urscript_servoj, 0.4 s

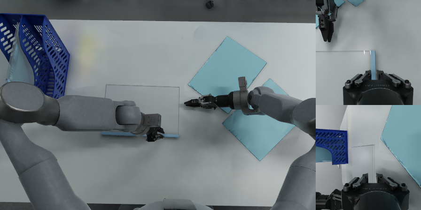R joints 11 63 -119 59 145 -29 -57, 482 -63 27, 3 92 -39, -1 -39 -92, 20. L joints 152 54 -71 -107 -66 20 11, 350 34 22, 0 -43 -90, -100 1 -1, 15. Camera 94 48 1249, 30 1 -96, 3 -100 0
servoj([0.1965, 1.0989, -2.0759, 1.0382, 2.5278, -0.4999, -0.9874]) # right
rq_move(204) # right
servoj([2.6507, 0.9486, -1.2389, -1.8721, -1.1517, 0.3524, 0.1881]) # left
rq_move(218) # left

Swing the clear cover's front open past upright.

servoj([0.1952, 1.1041, -2.0803, 1.0326, 2.5315, -0.4979, -0.9872]) # right
rq_move(205) # right
servoj([2.6344, 0.9744, -1.2076, -1.8879, -1.1776, 0.3335, 0.1597]) # left
rq_move(255) # left
